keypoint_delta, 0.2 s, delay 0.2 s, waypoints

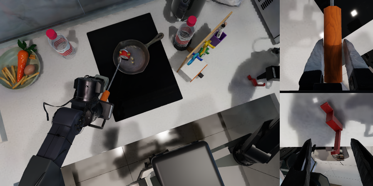R 516 836 189, -29 95 -8, 96 29 0, 48. L -133 726 80, 8 96 26, 96 -1 -28, 22. Camera 906, 0 99 16, 100 0 0

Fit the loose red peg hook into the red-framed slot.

R480494489530515499520498534 L500500500479500506522500494
